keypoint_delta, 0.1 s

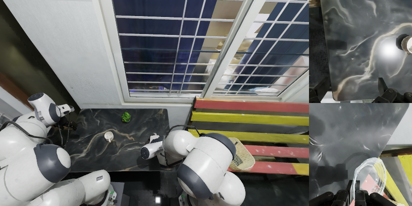R 113 1027 402, 43 77 47, 55 -64 54, 9. L -591 835 428, 1 100 0, 100 -1 -3, 87. Camera 1081, 2 77 64, 100 -3 0

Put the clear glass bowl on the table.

R470493495487492520473503514 L500500500504500500495500500
